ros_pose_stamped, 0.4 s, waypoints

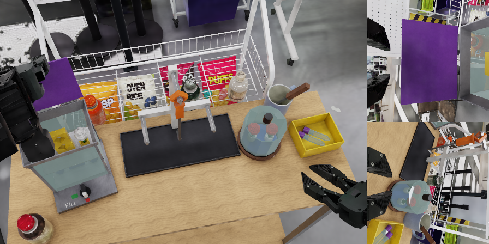R 412 -274 260, 79 38 -49, 43 -90 0, 26. L 676 332 472, 81 17 -56, -20 98 0, 43. Camera 152 77 1088, 47 -8 -88, -17 -99 0
right_pose: {position: {x: 0.4115, y: -0.2740, z: 0.2595}, orientation: {x: -0.842, y: -0.190, z: -0.492, w: 0.114}}
right_gripper: {position: 0.0262}
left_pose: {position: {x: 0.6763, y: 0.3324, z: 0.4721}, orientation: {x: -0.091, y: 0.878, z: 0.048, w: 0.467}}
left_gripper: {position: 0.0429}

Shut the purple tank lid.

right_pose: {position: {x: 0.4114, y: -0.2737, z: 0.2594}, orientation: {x: -0.842, y: -0.190, z: -0.491, w: 0.113}}
right_gripper: {position: 0.0258}
left_pose: {position: {x: 0.7048, y: 0.3377, z: 0.4510}, orientation: {x: -0.091, y: 0.879, z: 0.048, w: 0.466}}
left_gripper: {position: 0.0416}
